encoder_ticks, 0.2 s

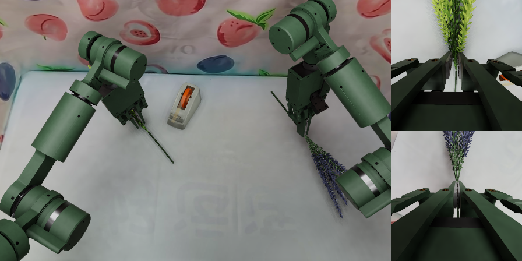R joints 162 -107 61 45 26 -126 11, 465 -269 85, -20 -11 -97, -43 90 -1, 1. L joints -138 -114 117 -53 -8 98 -71, 564 144 24, 7 -12 -99, 55 -82 14, 11. Camera 59 38 921, 46 -5 -89, -10 -99 0
3886,830,2741,2555,2349,611,2175,1,482,753,3375,1445,1956,3159,1244,11

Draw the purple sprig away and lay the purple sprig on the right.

3897,835,2760,2518,2356,609,2253,0,482,753,3375,1445,1956,3159,1244,0
